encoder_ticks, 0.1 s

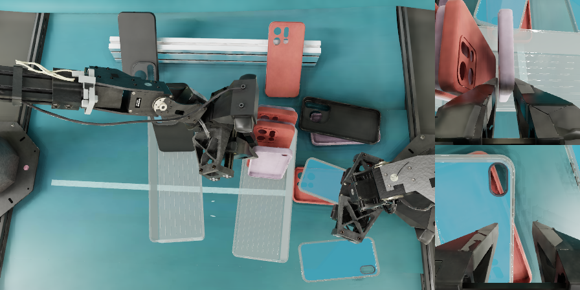R joints 13 -13 55 2 48 -150, -52 -257 39, 0 0 -100, -95 32 0, 28. L joints 9 14 13 -40 24 41, 26 -73 135, -17 -70 -70, -99 9 15, 12. Camera -158 -31 790, 28 3 -96, 4 -100 -2
2197,1897,2679,2066,2593,346,28,2148,2207,2199,1591,2326,2516,12

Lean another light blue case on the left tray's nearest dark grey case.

2205,1927,2696,2086,2583,339,29,2147,2204,2194,1594,2330,2515,0
